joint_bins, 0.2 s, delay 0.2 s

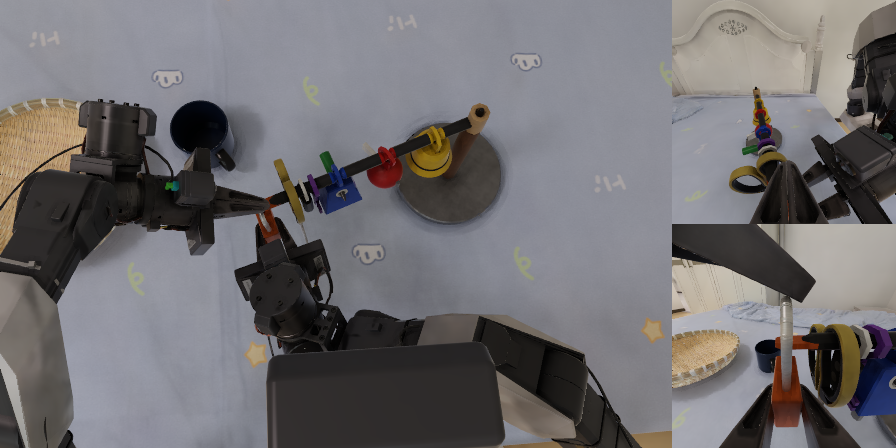R joints 65 128 -85 -27 -51 5, 364 103 183, 85 23 -47, 28 -96 4, 20. L joints -14 105 -99 44 -53 65, 374 109 269, 1 -87 -50, -100 -1 -1, 0. Camera 168 32 1002, 23 -2 -97, -8 -100 0

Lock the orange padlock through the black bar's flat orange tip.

128 129 127 129 128 129 0 129 128 132 124 128 129 0
